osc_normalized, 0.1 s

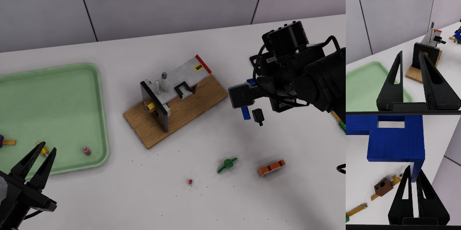R 422 -197 130, 46 18 -87, 85 19 49, 6. L 283 229 256, 81 -58 0, -58 -81 0, 19. Camera 71 47 912, 36 -5 -93, -14 -99 0

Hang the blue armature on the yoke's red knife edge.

[0.018, 0.005, 0.009, 0.096, -0.016, -0.060, 1.00, 0.000, 0.000, 0.000, 0.000, 0.000, 0.000, 0.57]
